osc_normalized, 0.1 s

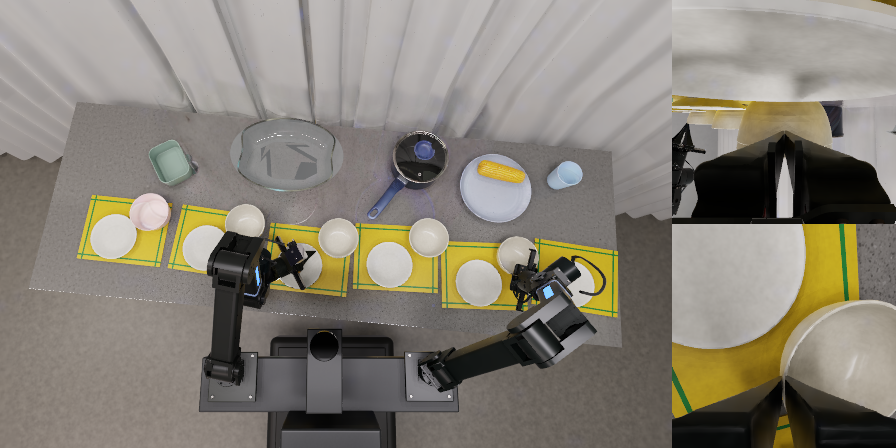R 248 -535 72, 25 -8 -96, 94 -22 27, 2. L 314 58 53, 43 -80 -41, 88 48 -1, 0. Camera 144 -4 1238, 21 -1 -98, 0 -100 1

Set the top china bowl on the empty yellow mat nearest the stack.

[0.002, -0.003, 0.001, 0.000, 0.000, 0.000, 1.00, 0.000, 0.000, 0.000, 0.000, 0.000, 0.000, 1.00]
